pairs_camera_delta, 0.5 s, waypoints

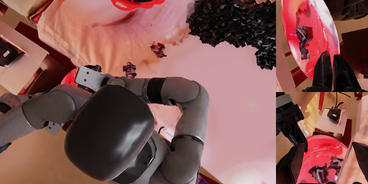R -169 -30 1052, -79 -13 60, 29 -94 17, 66. L -213 29 1122, 55 -4 84, -70 52 48, 2. Camera 1072, 0 -18 -98

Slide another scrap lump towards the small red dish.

R: position x=+2 y=-6 z=-7 rotation rx=-0.8 ry=+0.2 rz=+0.5 grip=-1 | L: position x=+0 y=+0 z=+0 rotation rx=+0.0 ry=+0.0 rz=+0.0 grip=-2
